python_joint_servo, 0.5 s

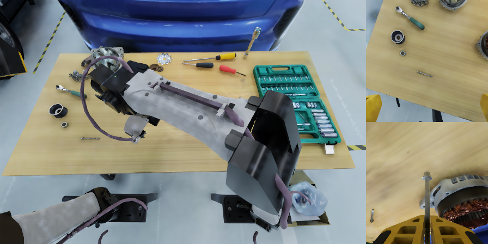R joints 56 120 105 -65 21 -95, 298 106 120, 38 -7 -92, 48 87 14, 4. L joints 31 82 115 -95 6 11, 236 354 361, 45 16 -88, 32 -95 -1, 94. Camera 59 5 557, 41 0 -91, 1 -100 0
right.servo_j([0.974, 2.100, 1.830, -1.132, 0.368, -1.665])
right.gripper.move(0.004)
left.servo_j([0.542, 1.427, 2.008, -1.666, 0.101, 0.197])
left.gripper.move(0.094)

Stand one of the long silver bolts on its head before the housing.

right.servo_j([1.074, 2.383, 2.275, -1.309, 0.609, -1.777])
right.gripper.move(0.000)
left.servo_j([0.542, 1.422, 2.008, -1.666, 0.102, 0.197])
